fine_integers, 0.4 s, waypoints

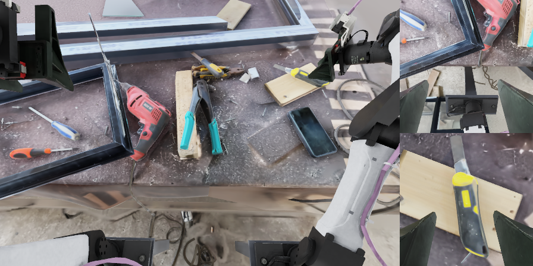R 549 -370 83, 50 63 -60, 78 -62 0, 71. L 275 275 317, 46 -1 -89, 2 -100 2, 87. Camera 52 1 570, 46 2 -89, 2 -100 -1
54939,-36984,8253,-22549,-10871,-11310,7080,27461,27543,31654,30334,432,7409,8700

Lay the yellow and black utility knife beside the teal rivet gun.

55644,-37163,5262,-22143,-11229,-11876,6990,27463,27542,31658,30333,431,7412,8700
